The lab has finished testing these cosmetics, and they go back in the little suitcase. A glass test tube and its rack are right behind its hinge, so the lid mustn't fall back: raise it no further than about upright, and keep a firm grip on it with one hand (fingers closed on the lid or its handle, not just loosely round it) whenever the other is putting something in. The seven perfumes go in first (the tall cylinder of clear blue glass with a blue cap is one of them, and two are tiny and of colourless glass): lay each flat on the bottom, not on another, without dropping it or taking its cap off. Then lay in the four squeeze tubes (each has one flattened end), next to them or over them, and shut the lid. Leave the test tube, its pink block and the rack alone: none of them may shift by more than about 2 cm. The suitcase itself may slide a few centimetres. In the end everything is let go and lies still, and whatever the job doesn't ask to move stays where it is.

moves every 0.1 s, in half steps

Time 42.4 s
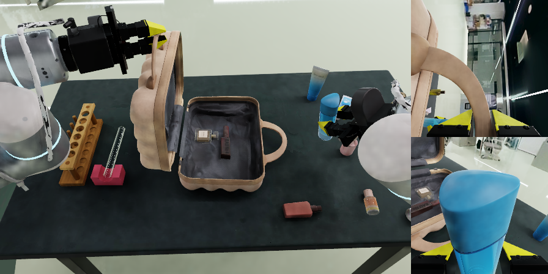C550 R569634378452558565569480569038e624522267 L476581388593502537503400498014e338609283

R456374529514472472490e417434410
R444378538515472473490
R463426524509484483490
R487466510506496495490
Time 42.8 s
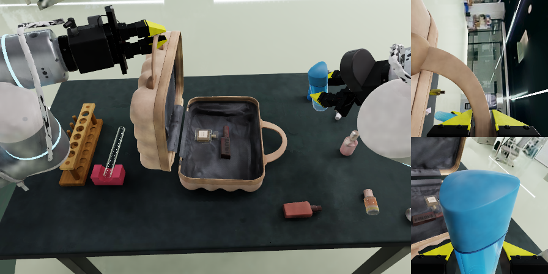C550 R561616383451561562555466577038e613514255 L476581388593502537503400498014e338609283

R500494500
hold
hold
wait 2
R498500504501498494490e488498501
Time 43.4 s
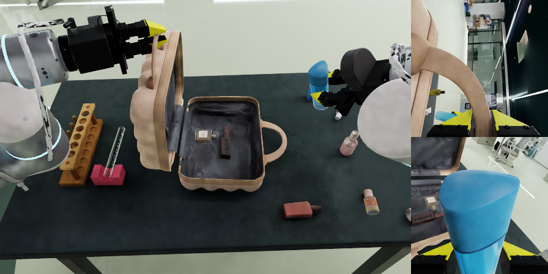C550 R561616383451561562555466576038e613514255 L476581388593502537503400498014e338609283

R492502516507488479490e462494507
R485504529517476459490e424494516
R473506546523466442490e388496526
R454518556526454426490e359504536
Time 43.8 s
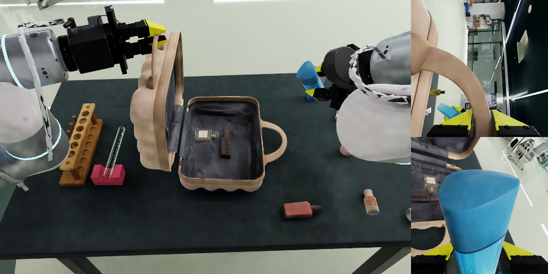C550 R558616389458567561523442578038e597513258 L476581388593502537503400498014e338609283

R440538559525444415490e335518545
R424560559522436407490e320536548
R412584553519430404490e312558552
R402610543514426403490e315578552
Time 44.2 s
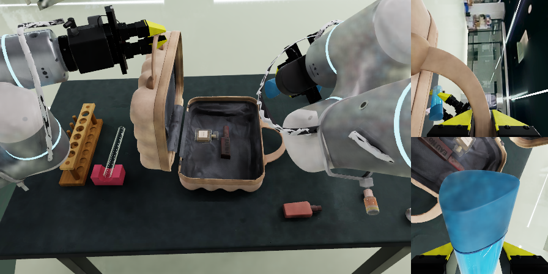C550 R543626400476578558448440560038e567520267 L476581388593502537503400498014e338609283

R400634532509426407490e326594549
R408648518502428415490e343604543
R422652504497436424490e367606537
R432638497497446437490e392598528
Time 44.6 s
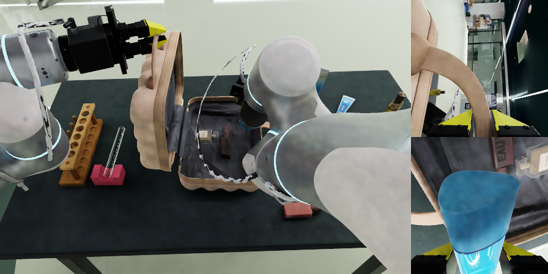C550 R525651403495585553404482520038e540537274 L476581388593502537503400498014e338609283

R452614494496456452490e420580521
R478578494495474471490e451554512
R490538497497492490490e478526507
R493510501
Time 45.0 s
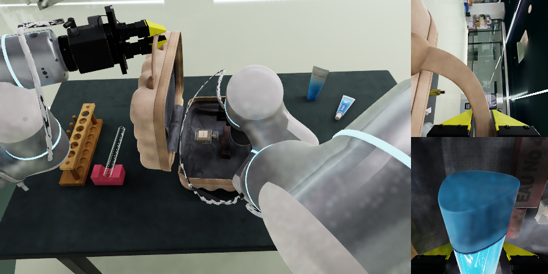C550 R521664402502586551400500504038e531546276 L476581388593502537503400498014e338609283

R497500502
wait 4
R498512501
R500524503
R501534504
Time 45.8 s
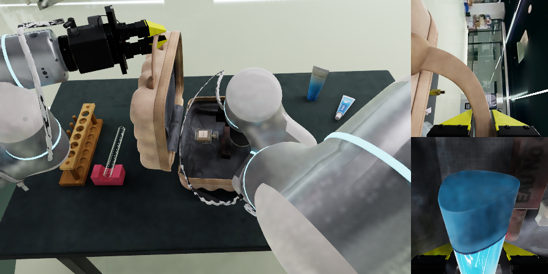C550 R520666403502586551400500504038e530548277 L476581388593502537503400498014e338609283

R501526502
R500524500
R500524500
R500520500500500500514
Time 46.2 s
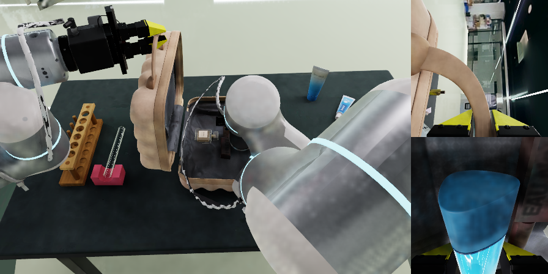C550 R520670403502586551400500504038e528551279 L476581388593502537503400498014e338609283

R502512499500500500506
hold
hold
hold
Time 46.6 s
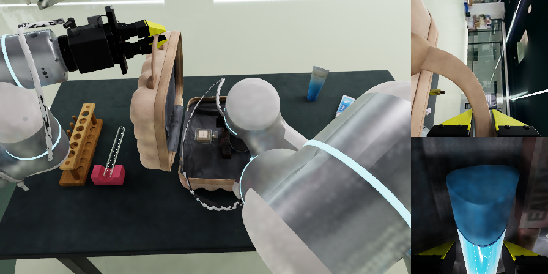C550 R520671403502586551400500504044e528552280 L476581388593502537503400498014e338609283

hold
hold
R502472499
R502444499
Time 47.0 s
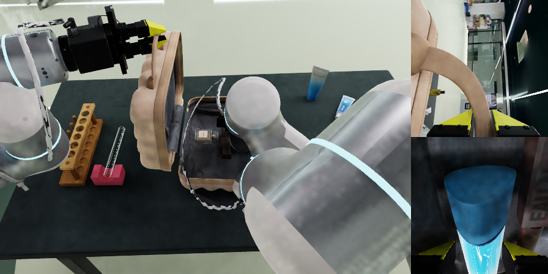C550 R521670403502586550400500504044e529550278 L476581388593502537503400498014e338609283

R501408494496514508500
R500390490492526516500
R501384472493530521514
R506390455493530523514
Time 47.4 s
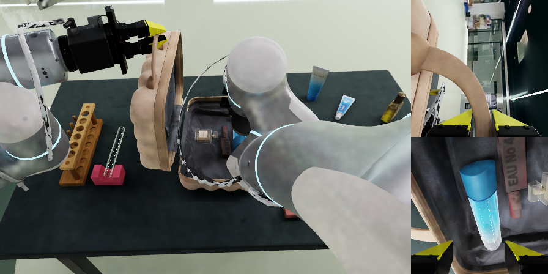C550 R524653399504590544403493524052e538537272 L476581388593502537503400498014e338609283

R501432466495516514509
R496466488499502506500
R498492497
hold
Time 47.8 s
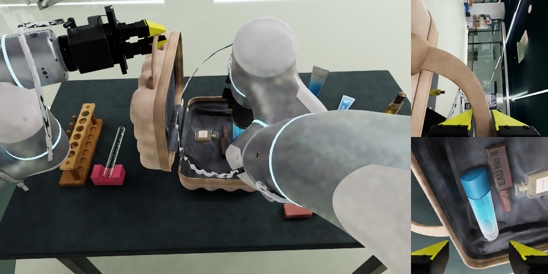C550 R524647396502590543405488528057e542531267 L476581388593502537503400498014e338609283

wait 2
R508502494498504501500e505496496
R528504478495518509500e522484496
R557508456488534520500e548468493
R580514433482548529500e575454490
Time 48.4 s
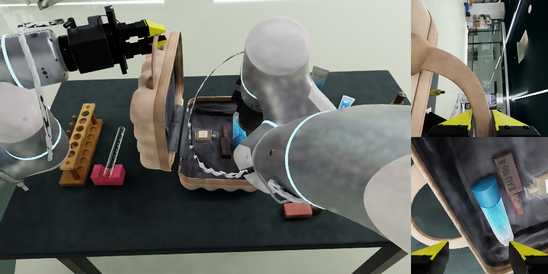C550 R531649390500593538412482544057e549527266 L476581388593502537503400498014e338609283

R592520413477560536500e598448490
R595530388470566536500e617446485
R586534370465568537500e628448482
R571538356464568538500e634456480
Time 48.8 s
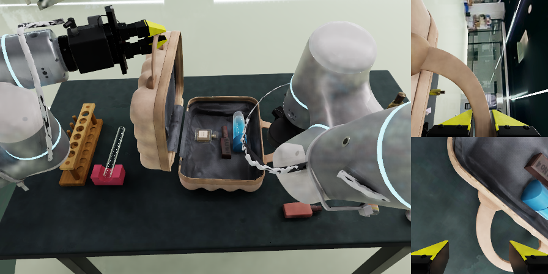C550 R549656367491598519449479584057e569518263 L476581388593502537503400498014e338609283

R556538353463564534500e631466480
R541538357462556529500e624476480
R523530373468546525500e608484482
R512520402475534517500e585492485
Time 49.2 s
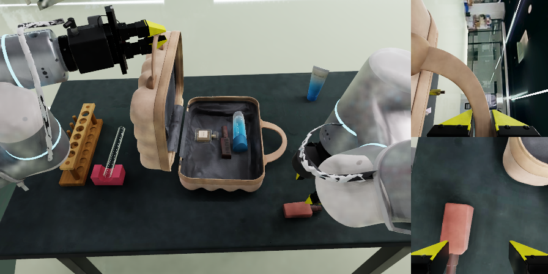C550 R557663341478597502488495599057e589513260 L476581388593502537503400498014e338609283

R505512435483518511500e555496490
R500502474495508506500e526498495
R499498496
hold
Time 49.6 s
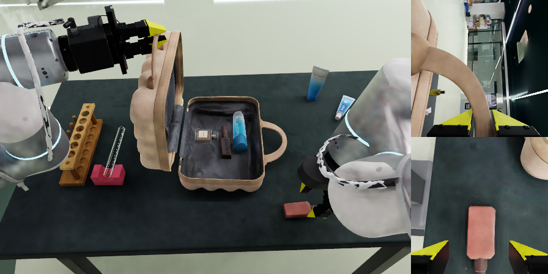C550 R557664336474597499493500600057e595513259 L476581388593502537503400498014e338609283

hold
hold
R497512500
R493522501
R492532496
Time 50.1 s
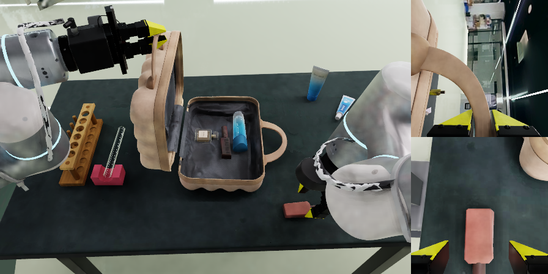C550 R556666336473596500494499600057e594514261 L476581388593502537503400498014e338609283

R492536496
R493530498e466510524
R496530498e463510524
R492530503
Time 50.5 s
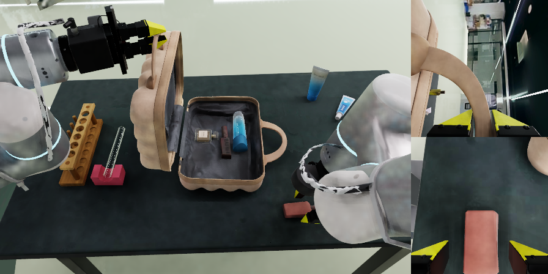C550 R555671336473596499494499600057e589515265 L476581388593502537503400498014e338609283

R493526501
R498518497497498500460
R500508500499498498460
R500502503500500500460e490500500
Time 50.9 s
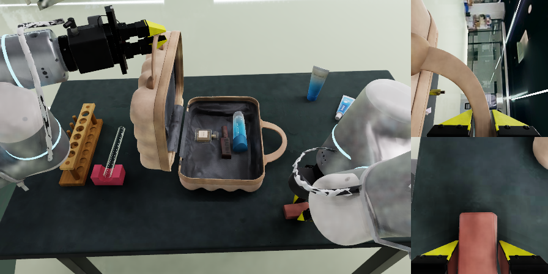C550 R554674336474596499494500600036e587517268 L476581388593502537503400498014e338609283

R500500500500500500465
R500500500499500498465
R500502500499500498465
R500474500
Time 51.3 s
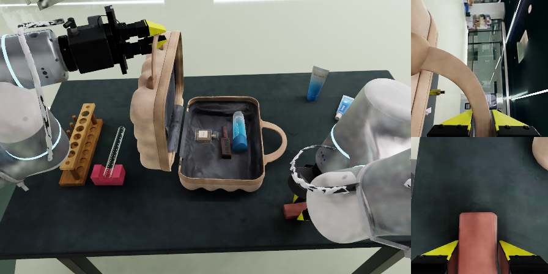C550 R554674335474597498494501600036e587516267 L476581388593502537503400498014e338609283

R500446500
R490416536
R482406565
R474406594506500505490
